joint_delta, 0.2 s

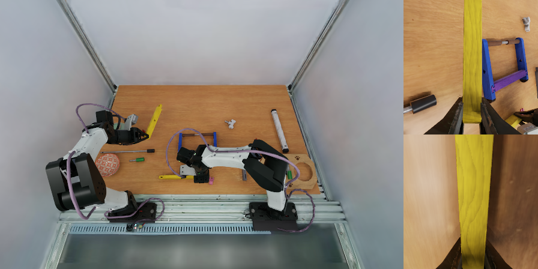R joints 64 113 72 -49 0 -27, 153 6 15, 0 0 -100, 100 1 0, 14. L joints 16 84 52 -42 46 10, 309 266 132, 37 -64 -67, -17 -76 63, 14. Camera -107 4 858, 51 0 -86, 0 -100 0

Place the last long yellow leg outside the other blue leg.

R502487514473500507486 L500500500500500500486
